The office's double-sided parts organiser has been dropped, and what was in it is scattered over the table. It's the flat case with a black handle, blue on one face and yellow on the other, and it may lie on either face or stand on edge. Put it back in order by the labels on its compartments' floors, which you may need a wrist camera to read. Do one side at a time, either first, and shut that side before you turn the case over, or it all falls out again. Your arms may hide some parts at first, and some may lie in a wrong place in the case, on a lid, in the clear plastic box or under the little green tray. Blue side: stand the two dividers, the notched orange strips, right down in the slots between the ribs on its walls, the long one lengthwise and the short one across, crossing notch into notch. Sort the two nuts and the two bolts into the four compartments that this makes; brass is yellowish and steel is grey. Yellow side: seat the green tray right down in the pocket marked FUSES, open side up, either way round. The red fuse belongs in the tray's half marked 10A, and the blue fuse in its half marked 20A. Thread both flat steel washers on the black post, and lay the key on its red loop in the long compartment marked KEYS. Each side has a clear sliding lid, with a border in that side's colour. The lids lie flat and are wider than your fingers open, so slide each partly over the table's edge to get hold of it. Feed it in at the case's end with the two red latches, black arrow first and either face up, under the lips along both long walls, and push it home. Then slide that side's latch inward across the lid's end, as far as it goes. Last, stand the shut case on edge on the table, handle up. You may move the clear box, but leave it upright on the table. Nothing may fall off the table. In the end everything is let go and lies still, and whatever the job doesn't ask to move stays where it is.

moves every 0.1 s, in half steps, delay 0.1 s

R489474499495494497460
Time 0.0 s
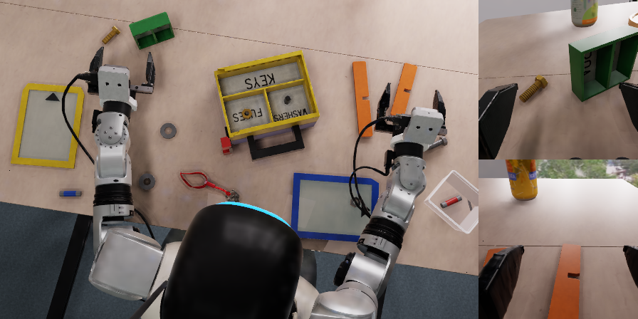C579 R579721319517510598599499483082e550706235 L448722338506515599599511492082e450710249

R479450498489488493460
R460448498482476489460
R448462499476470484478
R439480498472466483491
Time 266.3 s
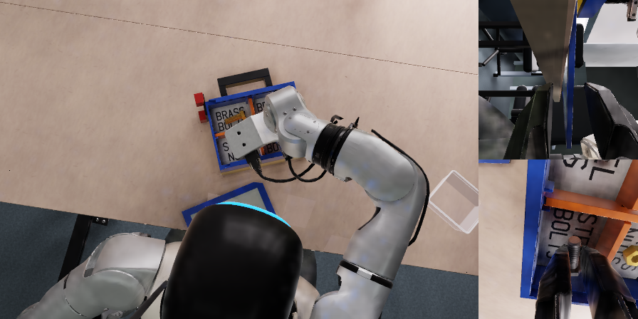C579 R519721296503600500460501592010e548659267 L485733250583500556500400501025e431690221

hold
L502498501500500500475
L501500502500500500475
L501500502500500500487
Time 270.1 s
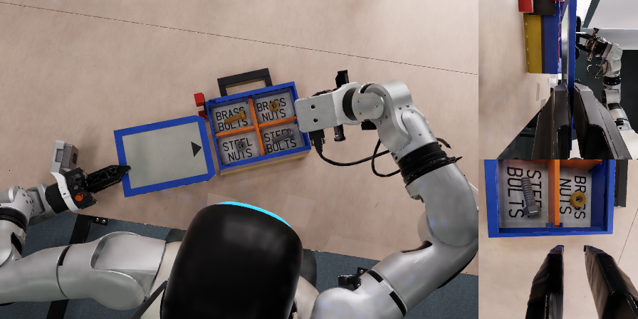C579 R530710306452585520480467592017e567663254 L454714282591505540504400503004e419676241

L490486522
L493486517e501508498
L496486514506498498497e502508493
L494484516508496500497
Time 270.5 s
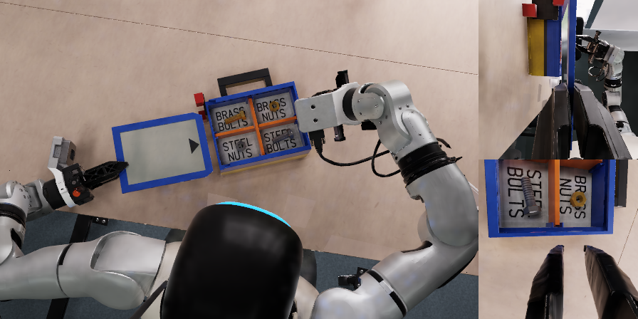C579 R530710306452585520480467592017e567663254 L453714283591507540505400506004e419676242

L494482516508498500497
L496482516510498497497
L498486513507498496497
L497490509506498498497
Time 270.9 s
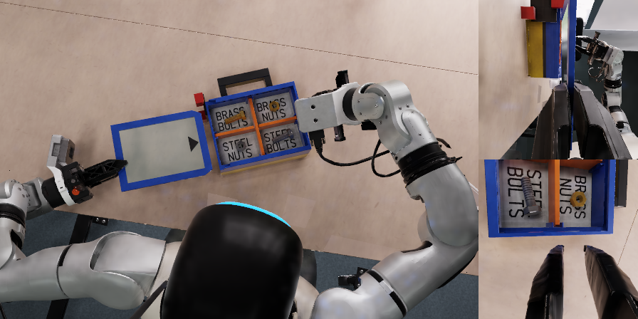C579 R530710306452585520480467592017e567663254 L453713284591506540505400504004e419677241

L497494505
L499496502
hold
hold
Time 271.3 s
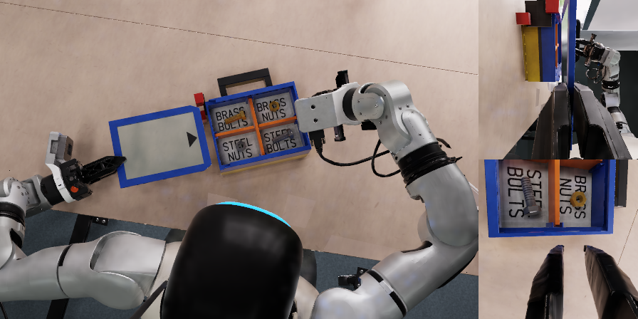C579 R530710306452585520480467592017e567663254 L453712285591505541505400502004e420677241

hold
R501522502499500498483 L509506502
R499546504499500498483 L516510506502500501497
R495552504499498498494 L527512506
R494546500 L533510505e509528483
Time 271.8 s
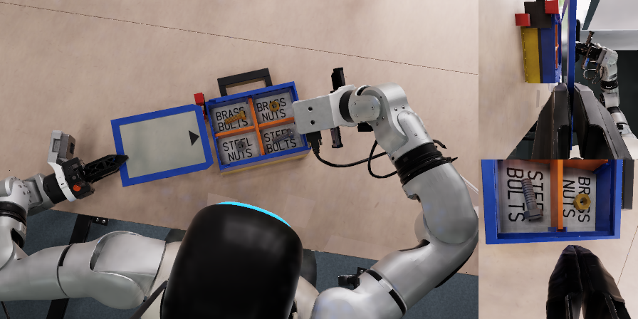C579 R529714306451585519480467593000e566665254 L454713286591505541505400501004e420678241

R496524499 L528514502e512534484
R498512499 L520518502
R498506499 L508518500
R498506499 L503514497
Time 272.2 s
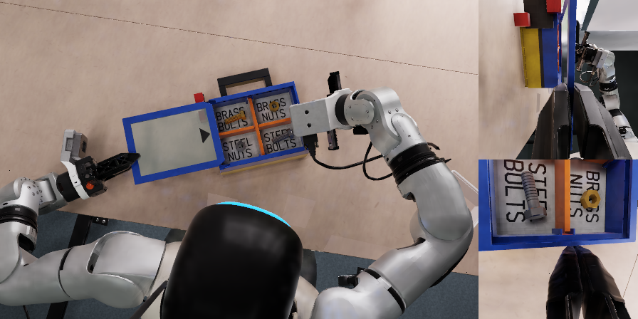C579 R529717306451585520480467592000e566667255 L458714287591503542504400500004e421683240

R498506499 L518510499
L537510504498500501497
L550504508
L553504509501500496497e521540487
